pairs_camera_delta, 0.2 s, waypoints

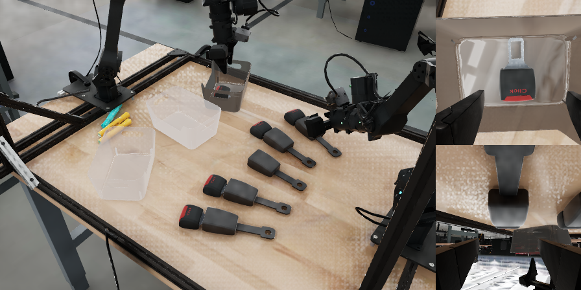R 276 -72 1073, -43 -9 90, -86 33 -38, 67. L 28 -245 1193, 14 81 57, -25 59 -77, 61. Camera 705, 0 -76 -65

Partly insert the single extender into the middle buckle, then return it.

R: position x=+0 y=+0 z=+0 rotation rx=-0.5 ry=+0.2 rz=-0.1 | L: position x=-18 y=-1 z=+13 rotation rx=-1.1 ry=-4.7 rz=-1.8
